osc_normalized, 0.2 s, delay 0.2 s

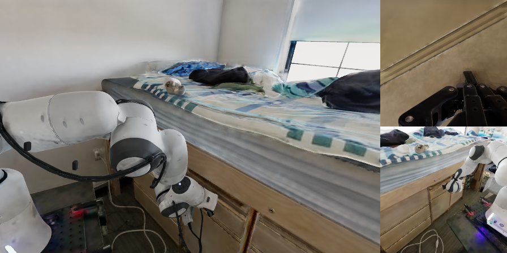R 684 -13 -548, 62 15 -77, 18 93 32, 0. Camera 201 -520 176, 50 77 -40, 85 -52 6

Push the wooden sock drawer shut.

[0.000, 0.001, -0.003, 0.000, 0.000, 0.000, 0.99]
